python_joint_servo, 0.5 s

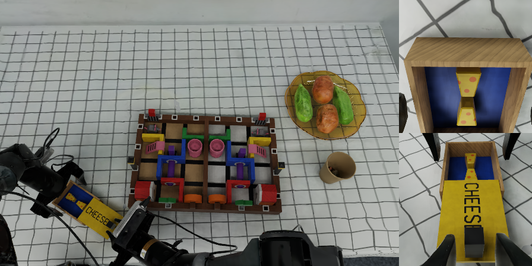R joints 89 116 -58 54 -35 -33, 115 188 71, 48 72 -50, 83 -55 0, 27. L joints 18 91 -42 -14 56 -31, 204 318 41, -13 -21 -97, 83 -55 1, 89. Camera 0 -2 866, 42 -3 -91, -4 -100 2
right.servo_j([1.556, 2.019, -1.005, 0.948, -0.607, -0.577])
right.gripper.move(0.027)
left.servo_j([0.311, 1.587, -0.735, -0.245, 0.976, -0.536])
left.gripper.move(0.089)

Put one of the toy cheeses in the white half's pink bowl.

right.servo_j([1.349, 1.688, -1.023, 1.227, -0.334, -0.948])
right.gripper.move(0.028)
left.servo_j([0.150, 1.425, -0.647, -0.063, 0.856, -0.823])
left.gripper.move(0.047)
